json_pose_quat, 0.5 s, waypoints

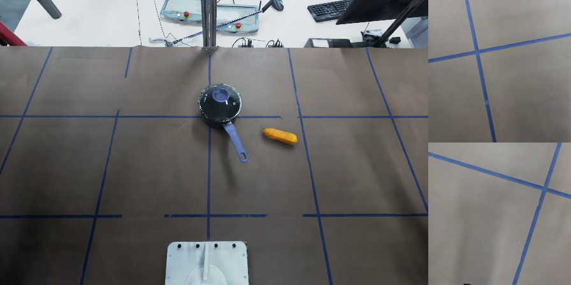R 442 -758 205, -1 1 -100, 29 -96 -1, 88. L 464 762 230, -1 -4 -100, -21 -98 4, 87. Camera 226 -18 695, 35 -1 -94, -1 -100 1
{"right": {"position": [0.442, -0.758, 0.205], "rotation": [0.004, -0.989, -0.147, 0.006], "gripper": 0.088}, "left": {"position": [0.464, 0.762, 0.230], "rotation": [0.020, 0.994, -0.106, -0.001], "gripper": 0.087}}

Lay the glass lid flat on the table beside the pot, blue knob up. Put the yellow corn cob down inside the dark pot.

{"right": {"position": [0.459, -0.629, 0.178], "rotation": [0.001, -0.958, -0.286, 0.004]}, "left": {"position": [0.505, 0.528, 0.224], "rotation": [0.014, 0.997, -0.077, -0.001], "gripper": 0.088}}
